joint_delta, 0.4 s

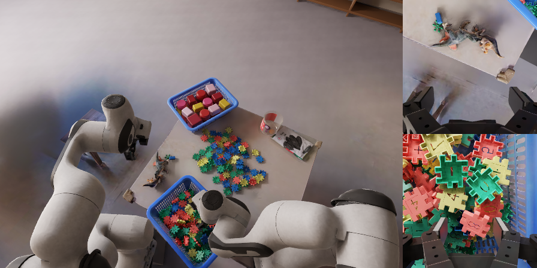R joints 60 -21 16 -172 12 150 -21, 91 -21 109, -1 -2 -100, 64 -77 1, 54. L joints 0 -41 -1 -153 1 113 46, 333 306 309, 2 2 -100, -100 4 -2, 85. Camera -119 24 1217, 51 1 -86, 4 -100 1

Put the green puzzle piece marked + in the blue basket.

R499479494501497478498506
